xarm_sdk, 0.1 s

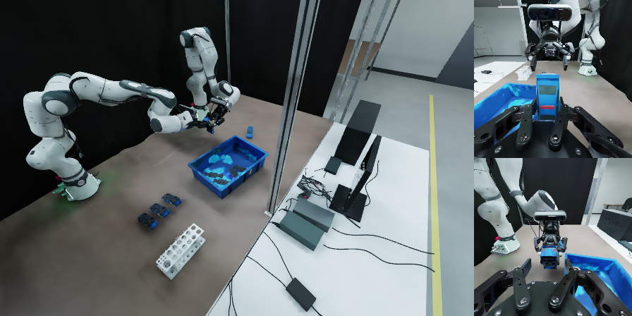R 395 132 319, -2 91 -42, 100 2 -1, 78. L 394 191 258, 1 -94 -34, -100 -1 0, 50. Camera 1220 -664 1020, -43 61 -67, 82 58 0
right.set_servo_cartesian([395.5, 132.2, 318.7, -179.0, -65.3, 90.3])
right.set_gripper_position(751)
left.set_servo_cartesian([394.2, 191.3, 258.0, -179.8, -70.1, -89.5])
left.set_gripper_position(481)

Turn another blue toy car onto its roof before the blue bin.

right.set_servo_cartesian([397.2, 132.0, 318.3, -179.4, -65.1, 90.3])
left.set_servo_cartesian([392.3, 192.3, 256.1, -180.2, -70.1, -89.1])
left.set_gripper_position(98)
